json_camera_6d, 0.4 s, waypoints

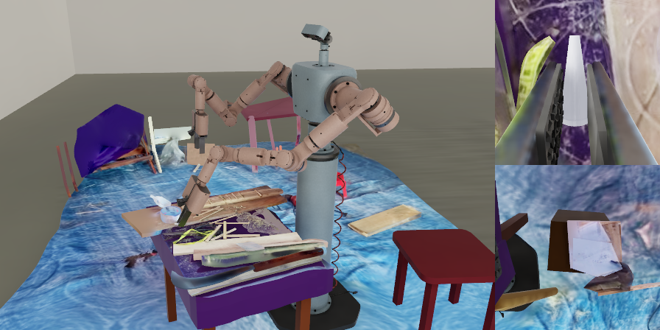R -239 -83 2256, -4 94 32, -35 -32 88, 82. L -266 231 1817, -45 85 25, -36 -43 82, 10. Camera 882, 0 -94 -34
{"right": {"position": [-0.239, -0.083, 2.256], "rotation": [-0.936, 0.076, -0.344, -0.350, -0.319, 0.881], "gripper": 0.082}, "left": {"position": [-0.266, 0.231, 1.817], "rotation": [-0.813, -0.283, -0.509, -0.364, -0.435, 0.824], "gripper": 0.010}}

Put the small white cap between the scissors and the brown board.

{"right": {"position": [-0.239, -0.083, 2.256], "rotation": [-0.936, 0.076, -0.344, -0.350, -0.319, 0.881], "gripper": 0.082}, "left": {"position": [-0.265, 0.237, 1.816], "rotation": [-0.814, -0.282, -0.508, -0.363, -0.434, 0.824], "gripper": 0.000}}
